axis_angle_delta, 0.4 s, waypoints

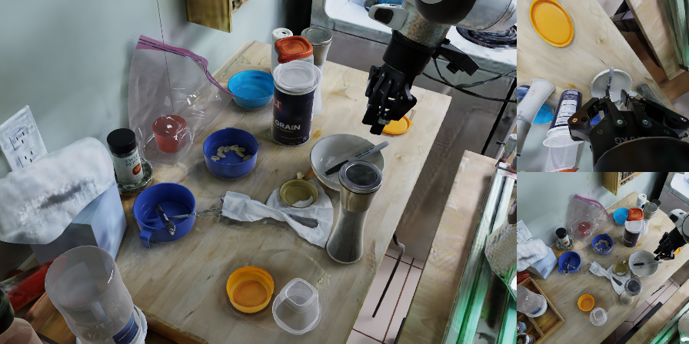R 319 -76 120, 15 34 -93, -66 73 16, 32. Camera 163 650 713, 34 -62 -71, -87 -49 1

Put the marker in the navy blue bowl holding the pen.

position: 0.6 1.2 -7.1; rotation: -0.56 0.80 0.23 0.6; gripper: 3.3
